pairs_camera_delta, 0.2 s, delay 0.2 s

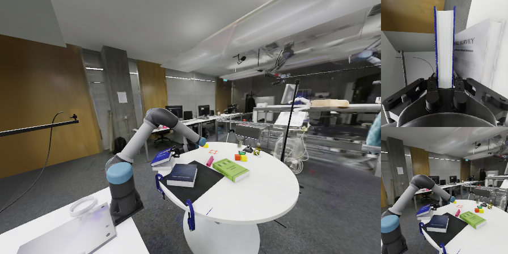R -208 271 1143, -94 32 7, 33 93 19, 32. Camera 590, -5 -98 -20

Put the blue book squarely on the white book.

position x=+0 y=+7 z=+2 rotation rx=-0.2 ry=+0.0 rz=+0.2 grip=-32
